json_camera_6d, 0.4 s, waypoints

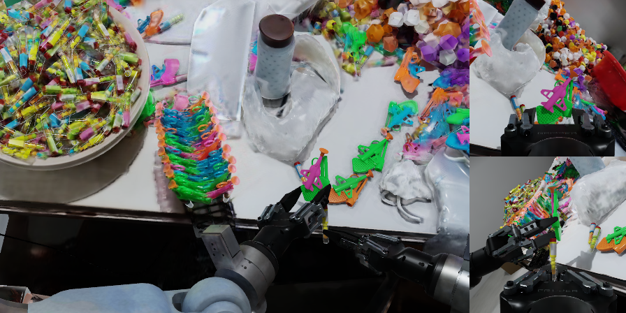R 157 125 1097, -85 -30 44, 50 -15 85, 8. L 131 54 1104, 54 -55 64, 72 -9 -69, 57. Camera 1093, 0 -46 -89
{"right": {"position": [0.157, 0.125, 1.097], "rotation": [0.193, -0.940, -0.281, 0.498, -0.153, 0.854], "gripper": 0.008}, "left": {"position": [0.131, 0.054, 1.104], "rotation": [-0.437, -0.830, -0.346, 0.722, -0.094, -0.686], "gripper": 0.057}}

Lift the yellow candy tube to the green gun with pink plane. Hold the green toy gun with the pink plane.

{"right": {"position": [0.156, 0.117, 1.095], "rotation": [0.193, -0.939, -0.284, 0.499, -0.155, 0.852], "gripper": 0.000}, "left": {"position": [0.129, 0.054, 1.105], "rotation": [-0.438, -0.829, -0.347, 0.724, -0.097, -0.683], "gripper": 0.016}}
